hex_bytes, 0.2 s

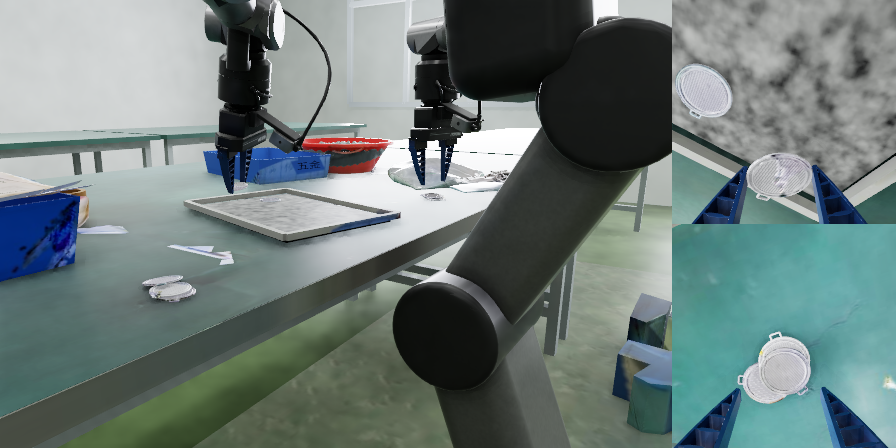R 200 145 1051, 3 100 3, -82 4 -57, 55. L -186 141 942, -12 97 20, -31 16 -94, 41. Camera 191, 0 23 97, 100 0 0

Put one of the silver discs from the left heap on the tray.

7FC81F8A58208027AE72D8288148687E780481FA6D
